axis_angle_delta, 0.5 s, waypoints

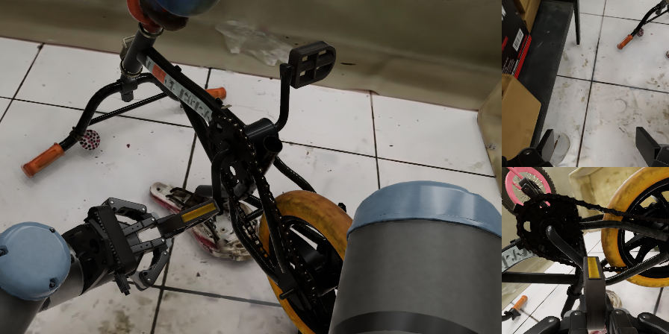R 505 -48 209, 55 -78 -29, -81 -42 -41, 20. L 381 382 424, 48 -3 -88, -3 -100 1, 87. Camera 4 -4 907, 65 -19 -74, -13 -98 14

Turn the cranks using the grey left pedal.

right position: -4.2 -2.8 5.3; rotation: -0.73 -0.40 -0.55 4.5; gripper: 0.0
